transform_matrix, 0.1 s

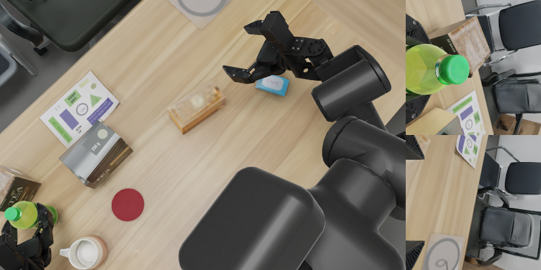R 369 -340 231, 78 20 -59, 26 -96 3, 108. L 468 283 133, 77 -30 -57, -36 -93 0, 67. Camera 130 21 1109, 16 -17 -97, -74 -68 0
right matrix: 0.562 0.263 0.784 0.369 0.175 -0.965 0.198 -0.340 0.809 0.026 -0.588 0.231; gripper: 0.108
left matrix: 0.532 -0.361 0.766 0.468 -0.206 -0.932 -0.297 0.283 0.821 0.000 -0.571 0.133; gripper: 0.067

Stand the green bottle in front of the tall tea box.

left matrix: 0.536 -0.357 0.765 0.470 -0.202 -0.934 -0.294 0.286 0.820 0.003 -0.573 0.123; gripper: 0.026
